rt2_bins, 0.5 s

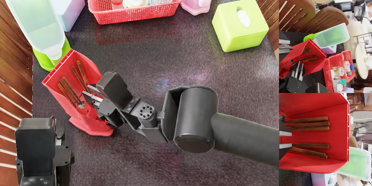R 507 35 174, 80 40 -45, 46 -89 3, 14. L 400 140 337, 80 -24 -55, -39 -90 -17, 9. Camera 179 69 888, 35 -18 -92, -46 -89 0

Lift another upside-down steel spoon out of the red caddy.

0 126 128 149 113 122 182 255 128 128 128 128 128 128 255
